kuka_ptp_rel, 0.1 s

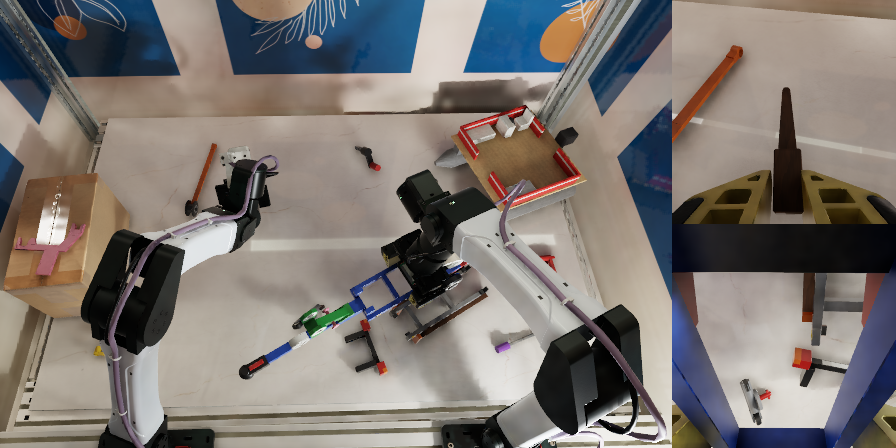R joints 24 95 78 -69 -13 86, 267 -140 129, -3 24 -97, -87 -48 -9, 64. L joints -21 122 74 10 -27 -19, 533 183 62, 81 19 -55, 21 -98 -2, 13. Camera -37 -10 905, 48 -1 -88, -2 -100 0

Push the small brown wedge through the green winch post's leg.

R: GRIP(22.8)
L: PTP_REL {A1 1.70, A2 -1.71, A3 -1.84, A4 -0.11, A5 1.88, A6 1.14}
L: GRIP(0.0)
